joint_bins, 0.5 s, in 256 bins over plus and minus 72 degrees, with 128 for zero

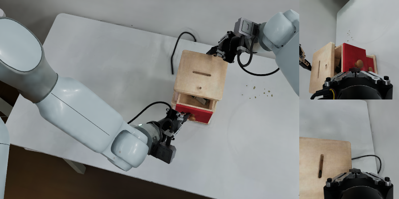R joints 38 68 -106 51 68 5 -48, 686 -91 224, 19 53 -83, 98 -1 22, 0. L joints -41 -77 112 -114 -69 24 -44, 481 -70 189, 67 -44 -60, -67 1 -74, 0. Camera 109 -39 1094, 39 10 -91, 24 -97 0

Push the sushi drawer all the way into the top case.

128 128 128 128 128 128 128 0 129 130 125 138 134 127 140 0
